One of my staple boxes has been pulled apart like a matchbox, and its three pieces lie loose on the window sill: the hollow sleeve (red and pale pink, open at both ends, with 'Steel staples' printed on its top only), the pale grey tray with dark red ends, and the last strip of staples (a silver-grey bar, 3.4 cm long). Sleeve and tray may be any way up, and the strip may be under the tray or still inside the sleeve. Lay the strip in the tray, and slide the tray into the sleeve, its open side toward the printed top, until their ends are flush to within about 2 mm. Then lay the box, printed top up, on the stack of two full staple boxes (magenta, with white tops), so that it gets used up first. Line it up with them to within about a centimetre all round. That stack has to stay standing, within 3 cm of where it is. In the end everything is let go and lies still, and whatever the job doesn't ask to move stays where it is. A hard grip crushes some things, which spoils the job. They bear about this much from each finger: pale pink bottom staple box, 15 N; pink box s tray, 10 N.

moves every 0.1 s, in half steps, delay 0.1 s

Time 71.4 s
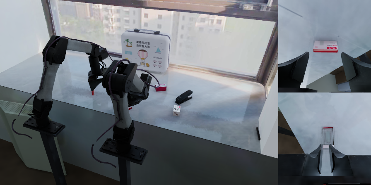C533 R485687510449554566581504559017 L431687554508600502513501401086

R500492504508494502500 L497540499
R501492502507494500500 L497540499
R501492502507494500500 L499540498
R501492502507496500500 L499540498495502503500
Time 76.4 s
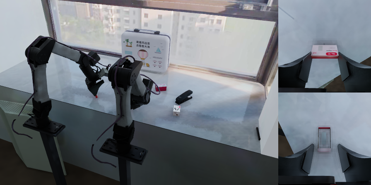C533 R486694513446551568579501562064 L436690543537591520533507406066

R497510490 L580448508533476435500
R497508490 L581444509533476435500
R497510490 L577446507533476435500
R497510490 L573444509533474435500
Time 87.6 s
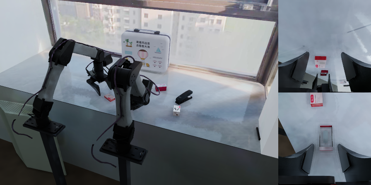C533 R486695511447551567579502561064 L448696551501600502570498571086

L488498484493500504500
L488498484493500504500
R498500501500500500495 L488498484491500505500
R498500501500500500495 L489496486493500504500
R498500501500500500495 L490496487493500504500
R498500501500500500495 L490496487493500504500
R500500500500500500495 L490496487493500504500
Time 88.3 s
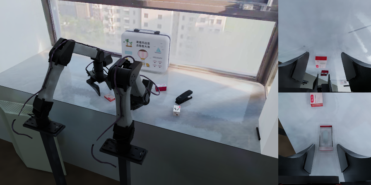C533 R486695511447551567579502561058 L447696551501600502570498571086

R500500500500500500495 L490496487493500504500
R500500500500500500495 L489496486493500504500
R500500500500500500495 L493496488495500503500
R500500500500500500495 L495496491
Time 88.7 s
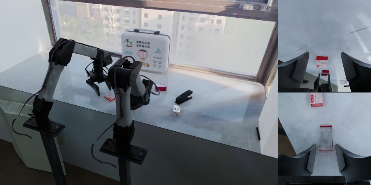C533 R486695511447551567579502561051 L447696550500600500570500571086

R500500500500500500495 L496496493
R500500500500500500495 L497496495
R498500501500500500495 L497496495
R500500500500500500495 L497496495
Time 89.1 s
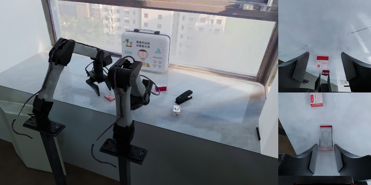C533 R486695511447551567579503561044 L447696550499600500570500571086

R500500500500500500495 L497496495
R500500500500500500495 L497496495
R500500500500498500495 L497496495
R501500502502500499495 L498496497
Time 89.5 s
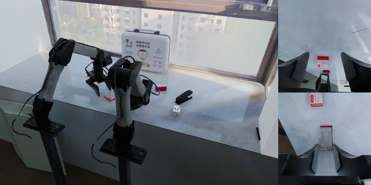C533 R486695511447551567579503561037 L446696550499600500570501571086

R500500500502500499495 L498496497
R501500502502500499495 L498496497
L498496497
L498496497
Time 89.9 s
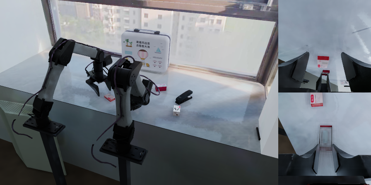C533 R486695511447551567579503561032 L446696549499600499570501571086

L499496498
hold
hold
hold
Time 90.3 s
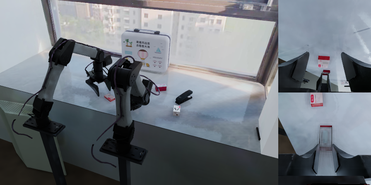C533 R486695511447551567579503561032 L446696549499600499570502571086

hold
R501464502
R499428503
R500416504495500496500
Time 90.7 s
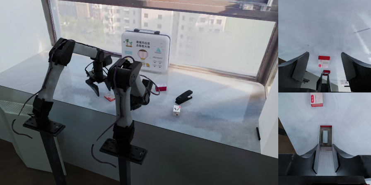C533 R486693511447551567579502561032 L446696549499600499570502571086

R503422512490502495500
R501458509480506494500
R500488500473508493500
R502498499470510490500
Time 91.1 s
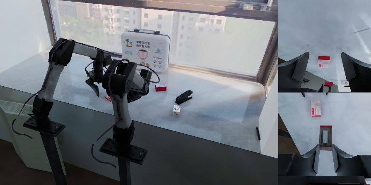C533 R486682514449554567579499561032 L446696549499600498570502571086

R509494506472512489500
R510492513474512488500
R512498512474512488500
R510504508472512489500
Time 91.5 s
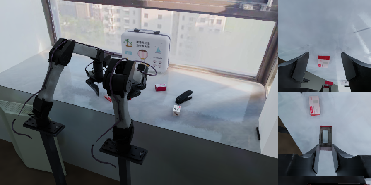C533 R486680516456564563582500558032 L446696549499600499570502571086

R509506506471514487500
R505506511473514486500
R502508515474512488500
R493514516480510491500
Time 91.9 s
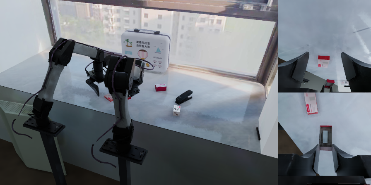C533 R485681517462572558584500555032 L446696549499600499570502571086

R491518515484510493500
R487516513489508497500
R495508515493506497500
R497504518497506499500
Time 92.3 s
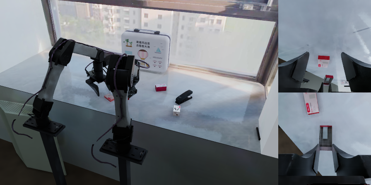C533 R482684518465577553585502553032 L446696549499600499570502571086

R497502523
R494504525
R492504529
R492502529
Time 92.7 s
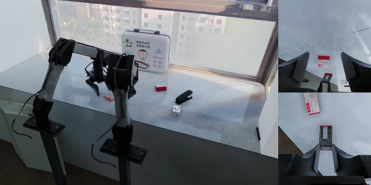C533 R481686518466579552585503552032 L446696549499600499570502571086

R493500527
R499498526
R503496524
R505496520
